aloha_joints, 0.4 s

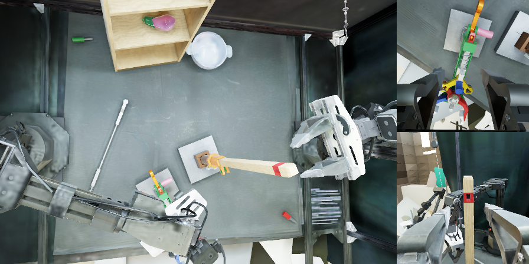R joints -18 -30 32 -63 -43 68, -23 -73 475, -36 90 26, 93 37 1, 43. L joints -22 5 -2 -2 82 26, -149 107 206, -6 -6 -100, 67 -75 0, 49. Camera -4 200 850, 6 -26 -96, -1 -97 26
[-0.381, 0.083, -0.029, -0.039, 1.436, 0.446, 0.78, -0.321, -0.519, 0.551, -1.102, -0.751, 1.188, 0.70]

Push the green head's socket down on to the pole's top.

[-0.436, 0.268, -0.172, -0.002, 1.476, 0.632, 0.80, -0.324, -0.519, 0.551, -1.103, -0.751, 1.190, 0.70]
